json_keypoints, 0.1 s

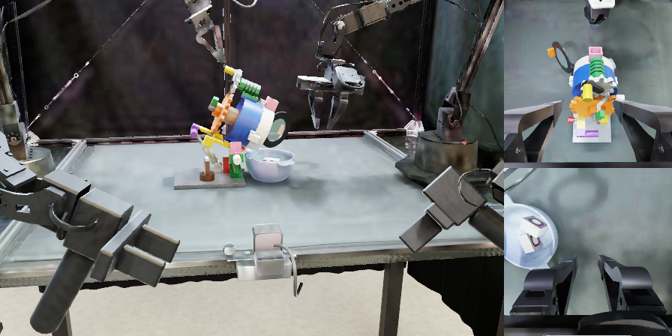R 64 -194 133, -1 12 -99, 5 -99 -12, 23. L 84 43 278, -3 -49 -87, -100 2 2, 58. Camera -1022 106 369, 95 -11 -30, -12 -99 0
{"right": {"points": [65.4, -208.2, 252.1, 62.7, -172.1, 135.6, 64.9, -215.1, 130.3]}, "left": {"points": [86.8, 102.1, 382.8, 44.8, 43.6, 279.3, 122.6, 42.4, 277.6]}}

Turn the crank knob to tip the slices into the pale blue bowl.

{"right": {"points": [65.4, -208.2, 252.1, 62.7, -171.9, 135.6, 64.9, -215.3, 130.3]}, "left": {"points": [86.8, 95.7, 371.1, 56.8, 37.5, 266.8, 112.4, 36.6, 266.1]}}
